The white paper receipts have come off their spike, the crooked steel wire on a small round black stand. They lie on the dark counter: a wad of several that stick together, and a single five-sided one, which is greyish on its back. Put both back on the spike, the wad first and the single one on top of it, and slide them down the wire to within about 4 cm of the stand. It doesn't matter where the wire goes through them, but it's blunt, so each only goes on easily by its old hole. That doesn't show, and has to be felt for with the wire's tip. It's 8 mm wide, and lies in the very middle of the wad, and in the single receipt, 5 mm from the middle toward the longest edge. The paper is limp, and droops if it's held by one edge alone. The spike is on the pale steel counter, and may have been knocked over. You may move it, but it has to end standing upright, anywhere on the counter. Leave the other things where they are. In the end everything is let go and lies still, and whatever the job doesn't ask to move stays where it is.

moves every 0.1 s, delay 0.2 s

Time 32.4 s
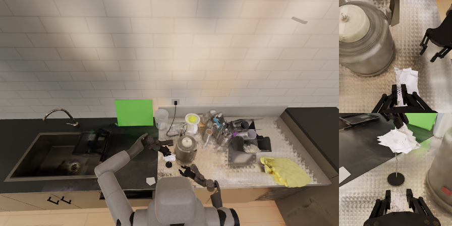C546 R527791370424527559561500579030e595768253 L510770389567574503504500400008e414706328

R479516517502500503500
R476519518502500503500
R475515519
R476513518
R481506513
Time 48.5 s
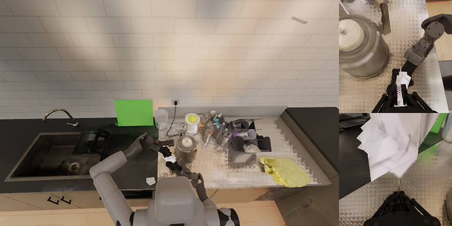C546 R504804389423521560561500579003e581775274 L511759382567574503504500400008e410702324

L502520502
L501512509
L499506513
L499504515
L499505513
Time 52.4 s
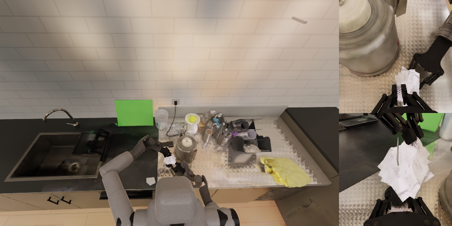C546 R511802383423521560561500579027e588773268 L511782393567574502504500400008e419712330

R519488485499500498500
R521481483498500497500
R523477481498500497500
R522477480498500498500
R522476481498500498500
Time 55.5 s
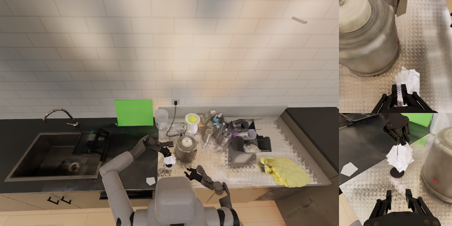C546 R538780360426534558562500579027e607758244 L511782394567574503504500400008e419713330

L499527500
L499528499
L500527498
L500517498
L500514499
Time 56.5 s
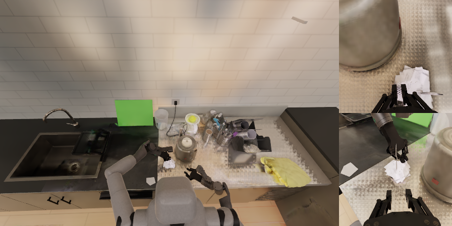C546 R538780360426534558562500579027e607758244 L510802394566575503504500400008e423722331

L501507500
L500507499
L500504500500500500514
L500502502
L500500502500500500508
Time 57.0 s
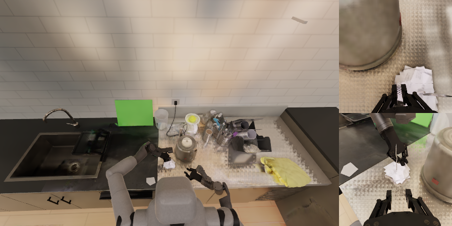C546 R538780360426534558562500579027e607758244 L510805394567574503504500400009e424725331

L500500502
hold
hold
hold
hold
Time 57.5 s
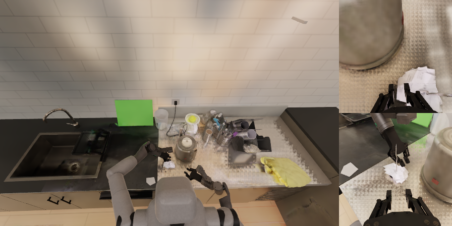C546 R538780360426534558562500579027e607758244 L510806395567574503504500400019e424725331

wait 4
L487491499
L473482499
L465481497
L467484491
L480491492
L482497486
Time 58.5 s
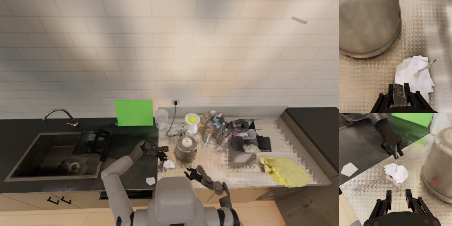C546 R538780360426534558562500579027e607758244 L501801395567574503504500400019e418722328

L479500476500499500500
L475501475e473501473
L477501473500498500506e476502472
L478500472500498499506
L476501473
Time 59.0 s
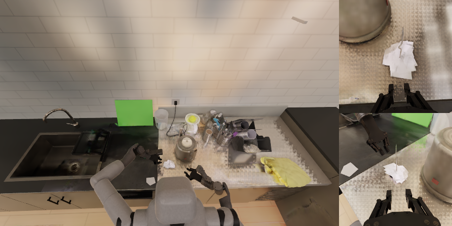C546 R538780360426534558562500579027e607758244 L488798385567574504505500400020e406719318

L476501473499499500500
L476502472499498500500
L477502473
L476502473500498500506
L476502473500498500506
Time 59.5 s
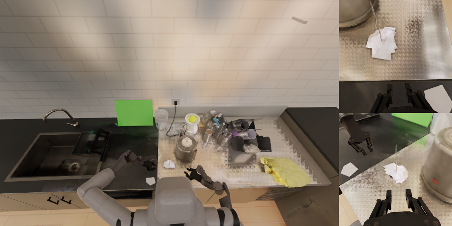C546 R538780360426534558562500579027e607758244 L476798372567574505508500400024e395717304

L478502474
L487501483
L489501486
L489501486
L488502486499498500500
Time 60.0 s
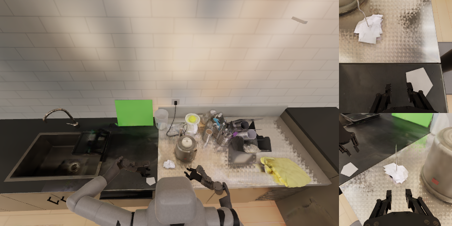C546 R538780360426534558562500579027e607758244 L466799362567574507510500400030e389714292

L491501489
L493501491
L494501492
L495501492
L495501493
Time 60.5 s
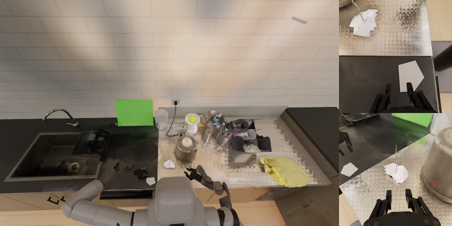C546 R538780360426534558562500579027e607758244 L462799357567574508511500401030e387713287

L495501493
L495501494
L497501496
L499501498
hold
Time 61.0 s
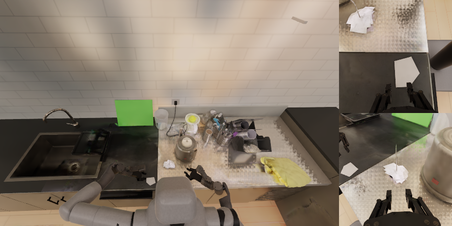C546 R538780360426534558562500579027e607758244 L459799354567574508511500401030e387712284

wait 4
L508509502
L516517504
L514514501
L510512501
L509512503
L510511502
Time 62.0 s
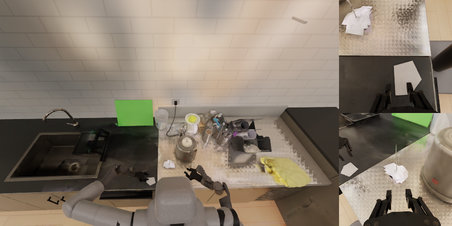C546 R538780360426534558562500579027e607758244 L463803355567574507511500401030e388714287

L507509502
L505508501
L504508501
L504507501
L504506501
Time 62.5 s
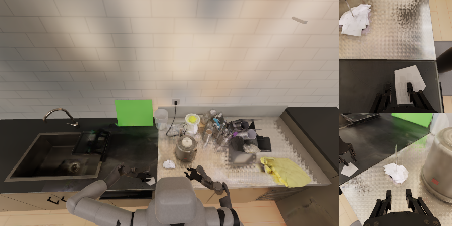C546 R538780360426534558562500579027e607758244 L467809355567574507511500401030e389716291

L502505501500501500487
L501504501500501500487
L499504501500500501474
L499504501500500501481
L499504499500500500491
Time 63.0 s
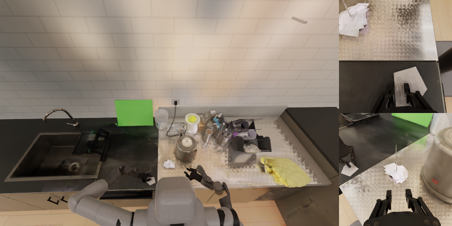C546 R538780360426534558562500579027e607758244 L469811356567574507510500401014e390717293

L500503500500500500492
L499502499500500501492
L499502499500500501492
L499502499
L499502499
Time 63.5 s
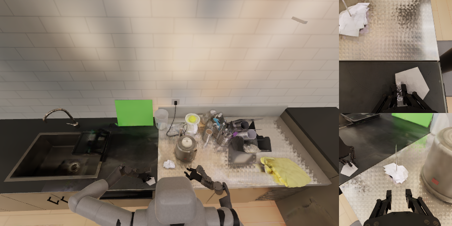C546 R538780360426534558562500579027e607758244 L469811356567574507510501401008e390717293

L499502499
L499502499
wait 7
L500487497
L500472495
L507461502
L513458509
L523458517501502499492
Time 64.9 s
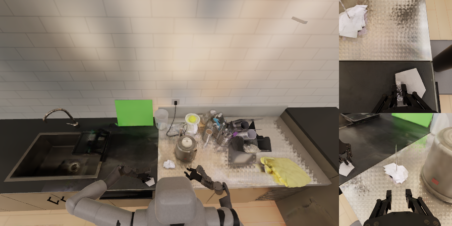C546 R538780360426534558562500579027e607758244 L468806354566575506511499401008e389715291

L530458525501503499492
L536457530502503499492
L534458530502503499492
L535458529502503499492e514504531
L535458530502503499492e516504532
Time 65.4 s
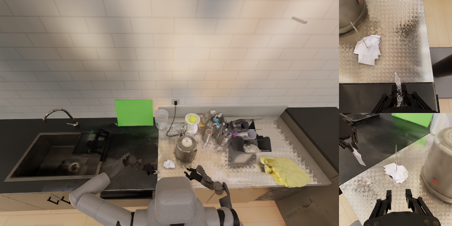C546 R538780360426534558562500579027e607758244 L479789361566575504509498400008e391713297

L533466526502502498492
L529474523502502499492
L521482517
L522487517
L525491519
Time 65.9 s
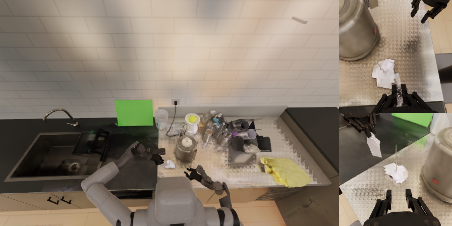C546 R538780360426534558562500579027e607758244 L496772374566575502504499400008e400714313

L526493520
L522494519
L514495513
L507497512
L502499514
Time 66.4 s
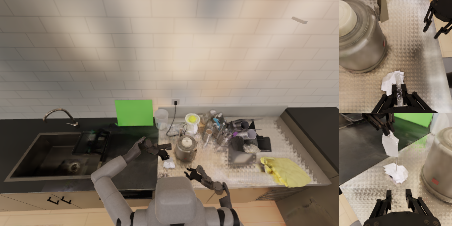C546 R538780360426534558562500579027e607758244 L507770382566575502504500400008e409714322

L501499514
L501499509
L502499507
L502501506
L502502506e504506502
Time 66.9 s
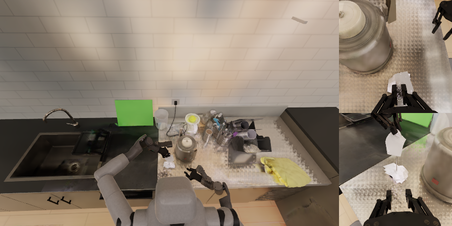C546 R538780360426534558562500579027e607758244 L508771387566575503504500400008e412714325

L501502506
L502501506
L502499505
L502498502
L502497501
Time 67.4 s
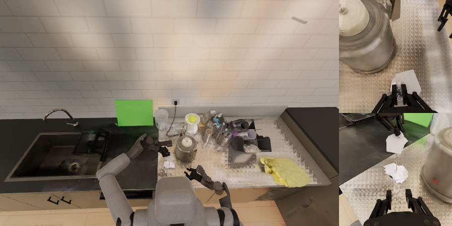C546 R538780360426534558562500579027e607758244 L508773390566575503504500400008e414716326

L502497500
L502497500
L502497500
L501498500
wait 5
L502500499
L503501498
L502502497
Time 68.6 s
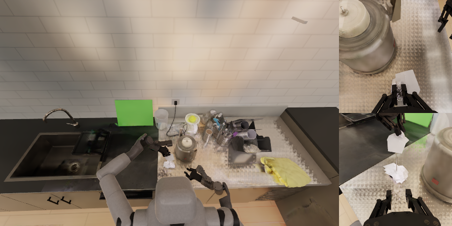C546 R538780360426534558562500579027e607758244 L508773390567574503504500400008e414716327

L501503496
L500506498
L498509500
L498509500
L498510500
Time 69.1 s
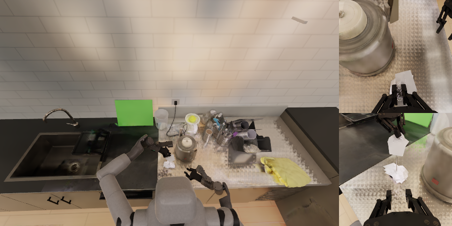C546 R538780360426534558562500579027e607758244 L509774389567574502503500400008e414717326

L498510501
L498510501
L499508501
L499505500
L499503500
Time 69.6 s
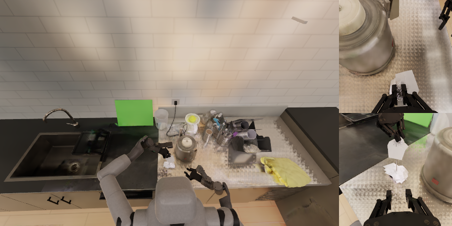C546 R538780360426534558562500579027e607758244 L509777389567574503503500400008e414718326

L499502500
L499502500
L499502500
L499502500
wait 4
L500507502
L500514504
